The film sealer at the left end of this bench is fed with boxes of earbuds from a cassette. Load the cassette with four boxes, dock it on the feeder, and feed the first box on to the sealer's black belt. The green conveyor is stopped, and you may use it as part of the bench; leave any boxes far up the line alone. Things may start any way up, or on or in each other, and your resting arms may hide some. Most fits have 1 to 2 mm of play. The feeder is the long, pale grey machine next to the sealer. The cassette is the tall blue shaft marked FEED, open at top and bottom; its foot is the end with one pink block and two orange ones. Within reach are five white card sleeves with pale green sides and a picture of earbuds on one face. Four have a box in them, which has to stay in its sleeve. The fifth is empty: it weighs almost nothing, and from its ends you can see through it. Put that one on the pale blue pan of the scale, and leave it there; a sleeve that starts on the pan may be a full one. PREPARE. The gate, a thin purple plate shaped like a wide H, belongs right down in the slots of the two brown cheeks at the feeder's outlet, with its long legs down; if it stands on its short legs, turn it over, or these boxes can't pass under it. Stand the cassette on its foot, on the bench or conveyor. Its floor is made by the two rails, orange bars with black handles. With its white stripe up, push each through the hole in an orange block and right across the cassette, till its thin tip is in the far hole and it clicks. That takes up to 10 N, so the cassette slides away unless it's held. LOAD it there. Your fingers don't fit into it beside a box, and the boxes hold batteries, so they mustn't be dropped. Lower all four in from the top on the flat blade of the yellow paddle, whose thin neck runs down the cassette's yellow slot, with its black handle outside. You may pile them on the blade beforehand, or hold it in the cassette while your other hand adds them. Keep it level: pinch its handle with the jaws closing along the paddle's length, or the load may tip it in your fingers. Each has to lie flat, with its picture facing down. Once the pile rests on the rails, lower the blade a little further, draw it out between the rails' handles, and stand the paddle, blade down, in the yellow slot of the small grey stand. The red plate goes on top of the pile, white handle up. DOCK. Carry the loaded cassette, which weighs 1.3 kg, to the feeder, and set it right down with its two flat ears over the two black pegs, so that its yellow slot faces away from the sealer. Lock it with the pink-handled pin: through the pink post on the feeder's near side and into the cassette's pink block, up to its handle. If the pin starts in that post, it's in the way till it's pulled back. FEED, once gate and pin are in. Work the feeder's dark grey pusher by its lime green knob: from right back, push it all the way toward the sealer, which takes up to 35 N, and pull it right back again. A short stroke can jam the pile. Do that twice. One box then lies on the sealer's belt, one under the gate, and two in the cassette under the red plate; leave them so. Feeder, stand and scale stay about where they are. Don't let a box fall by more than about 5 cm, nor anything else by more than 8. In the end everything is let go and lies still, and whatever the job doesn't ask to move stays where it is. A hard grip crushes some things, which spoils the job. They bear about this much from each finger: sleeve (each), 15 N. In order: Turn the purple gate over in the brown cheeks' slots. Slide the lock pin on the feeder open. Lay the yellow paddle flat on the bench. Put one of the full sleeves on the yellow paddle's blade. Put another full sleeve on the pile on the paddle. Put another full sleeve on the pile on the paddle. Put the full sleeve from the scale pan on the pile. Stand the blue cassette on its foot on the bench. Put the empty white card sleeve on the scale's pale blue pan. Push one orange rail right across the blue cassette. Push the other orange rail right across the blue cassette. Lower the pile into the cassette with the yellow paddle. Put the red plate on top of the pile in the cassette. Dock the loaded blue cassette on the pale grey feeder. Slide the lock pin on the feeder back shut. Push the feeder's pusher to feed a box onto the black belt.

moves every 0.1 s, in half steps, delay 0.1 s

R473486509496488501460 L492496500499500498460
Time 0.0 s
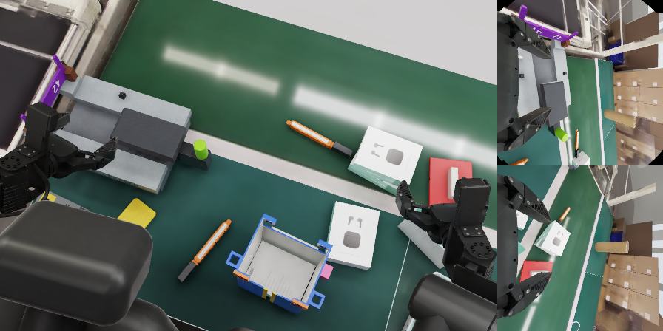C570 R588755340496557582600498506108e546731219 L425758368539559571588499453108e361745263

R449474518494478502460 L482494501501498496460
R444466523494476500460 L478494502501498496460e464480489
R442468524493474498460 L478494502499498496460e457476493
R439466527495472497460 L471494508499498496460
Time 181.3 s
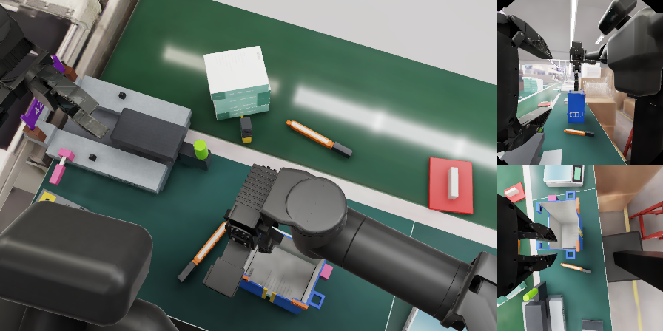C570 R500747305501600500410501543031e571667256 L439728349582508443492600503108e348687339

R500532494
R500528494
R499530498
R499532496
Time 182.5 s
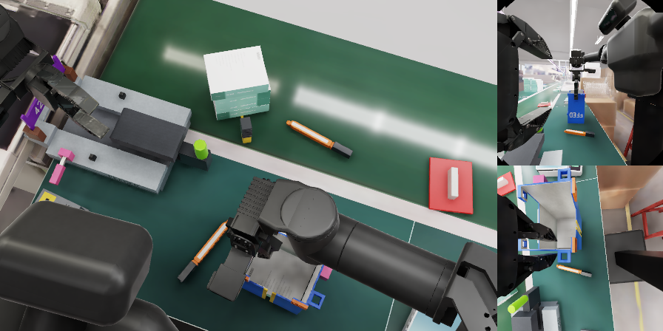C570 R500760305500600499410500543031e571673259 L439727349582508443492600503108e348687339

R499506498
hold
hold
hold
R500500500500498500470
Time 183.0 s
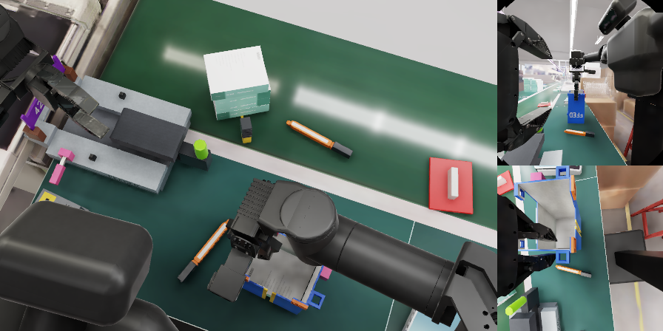C570 R500761304500600499410500543031e571673259 L439727349582508443492600503108e348687339

R500500500500498500470
R500498500500500500479
hold
hold
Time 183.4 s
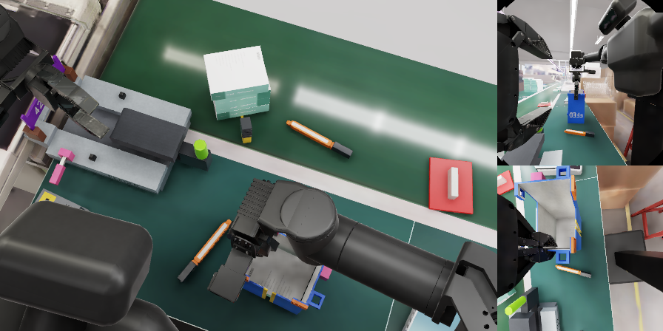C570 R500761304500600499410500543004e571673259 L439727349582508443492600503108e348687339

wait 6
R501486502 L501500498502500499460
R502474501 L503500497502500499460
R501468504 L502502499500500500460
R501468504 L502502499500500500460
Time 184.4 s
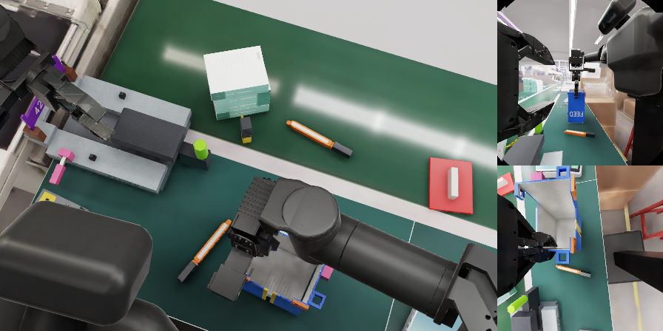C570 R500758304500600498410501543004e571672258 L440727349582508443493600503080e348687339

R501468504 L502502499500500500460
R501468504 L503502497500500500467
R501468504 L503502497500500500480e501486504
R499470504 L503502497501500502492e501484504
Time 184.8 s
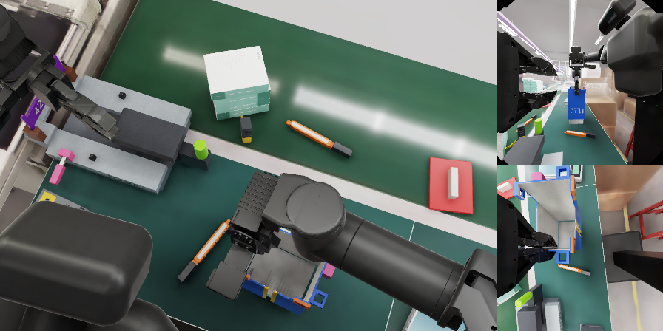C570 R501752304500600498410501543004e571670257 L440727349582507443494600503034e348687339

R499470504 L501502498
R501468502 L503502497
R497464511510500514498 L503504495
R493462520516500529498 L503504495
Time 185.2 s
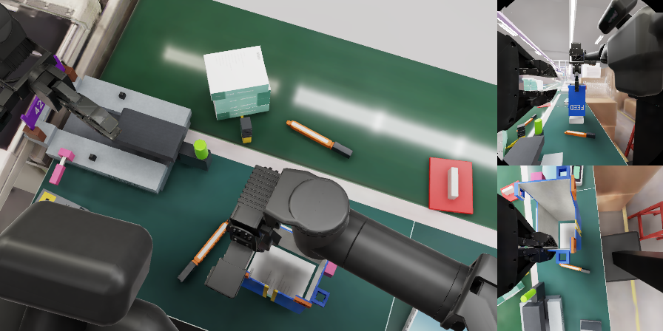C570 R500747304500600498410501543004e571669256 L441727349582508443493600504030e348685339

R496460524516502535498 L503504495
R498460525516502535498 L501504498
R498460523516500535498 L501504498
R497462519514500536498 L501504498e503490503
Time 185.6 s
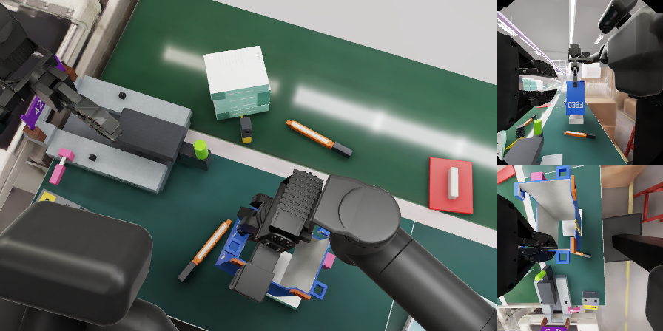C570 R498738308474596509412472540004e573672240 L442727348582508443493600504030e348685339

R497462519513500534498 L503504495e503488503
R497462519513500534498 L503504495
R497462521516502535498 L503504497
R499462521516502535498 L503502497
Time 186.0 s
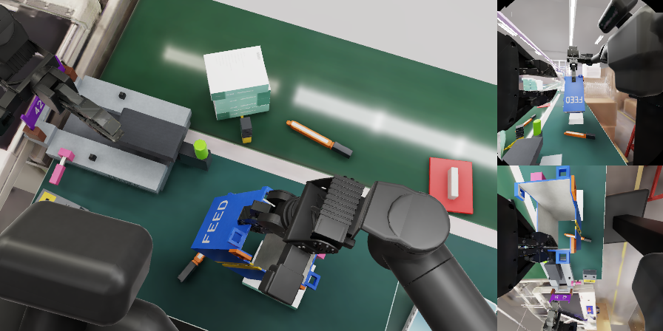C570 R496730311451585518422447534004e573675232 L442727348582508443493600503030e348684340

R499462521513500534498 L503502497
R497464519511500534498 L501502498
R497464519514500536498 L501504498
R496464518514500536498 L503504495
